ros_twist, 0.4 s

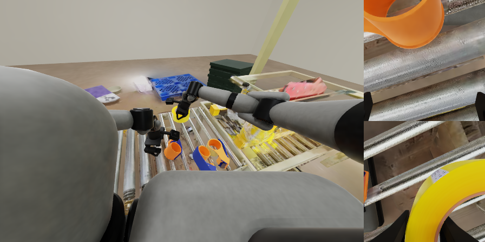R 554 72 107, 4 34 -94, 99 -13 0, 26. L 338 172 98, -3 -1 -100, -100 1 3, 89. Base. Camera 60 61 544, 72 -2 -69, 0 -100 2

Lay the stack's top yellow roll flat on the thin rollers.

right_twist: {linear: {x: 0.003, y: 0.043, z: -0.065}, angular: {x: 0.00, y: 0.03, z: 0.07}}
right_gripper: {position: 0.000}
left_twist: {linear: {x: 0.000, y: 0.000, z: 0.000}, angular: {x: 0.00, y: 0.00, z: 0.00}}
left_gripper: {position: 0.089}
cmd_vel: {linear: {x: 0.000, y: 0.000}, angular: {z: 0.000}}
